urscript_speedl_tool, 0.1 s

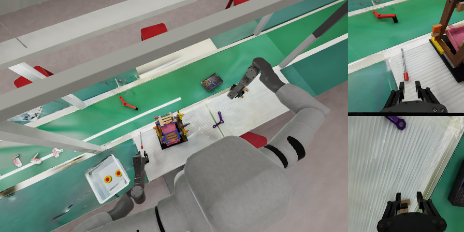R 409 946 442, -7 99 -9, -73 1 69, 34. L -195 967 58, -8 55 83, 100 2 8, 25. Camera 1014, 0 96 29, 100 0 0

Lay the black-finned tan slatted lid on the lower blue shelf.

speedl(in_tool([-0.181, -0.034, -0.002, 0.30, -0.41, -0.18]), a=5) # right
rq_move(132) # right
speedl(in_tool([-0.014, -0.028, 0.005, 0.18, 0.09, -0.22]), a=5) # left
rq_move(168) # left
